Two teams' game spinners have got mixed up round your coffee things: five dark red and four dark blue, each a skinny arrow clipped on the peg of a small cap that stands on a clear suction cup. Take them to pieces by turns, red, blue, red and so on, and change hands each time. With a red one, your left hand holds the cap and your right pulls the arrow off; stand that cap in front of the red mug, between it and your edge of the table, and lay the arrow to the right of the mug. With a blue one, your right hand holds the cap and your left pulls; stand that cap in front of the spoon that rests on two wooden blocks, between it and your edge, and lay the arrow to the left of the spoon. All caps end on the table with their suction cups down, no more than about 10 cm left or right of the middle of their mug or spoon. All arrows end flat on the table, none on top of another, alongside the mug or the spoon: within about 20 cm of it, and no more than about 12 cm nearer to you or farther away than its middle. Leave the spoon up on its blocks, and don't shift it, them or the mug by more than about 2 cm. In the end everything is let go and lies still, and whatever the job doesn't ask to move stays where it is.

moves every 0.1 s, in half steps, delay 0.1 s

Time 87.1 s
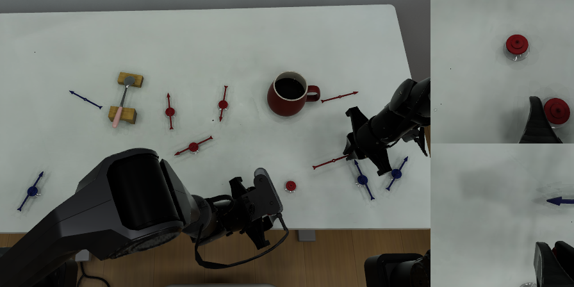C569 R574700321483598492534498406008 L528704292562574524536501407037

R548508575501504496493 L412484506493500525514
R542508577 L407492506493500525507
R530506580501504496493 L408494505493500525500
R523506585 L407494506492500523500
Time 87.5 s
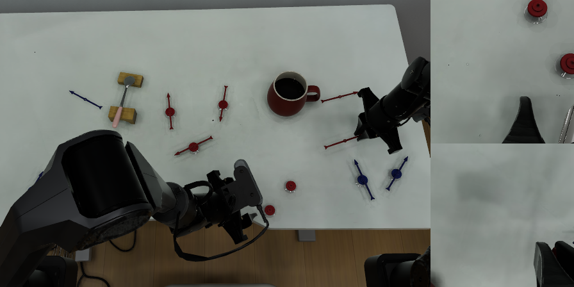C569 R581701333484599493532499405008 L515700293553582522537501407051

R517506585501504498493 L410494505492500523500
R514506587501504498493 L408494505492498523500
R512506586501504496493 L408492505492496523500
R510506587 L408492505492496523500
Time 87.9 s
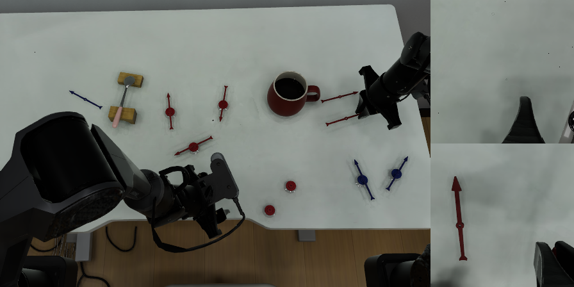C569 R584702347485599494530499405008 L501699295543588519539501408051

R510506587501504496493 L408494505490496522500
R506506586 L406494504490494522500
R506508586501504496493 L406494502490494522500
R506518578 L406492502491492520500
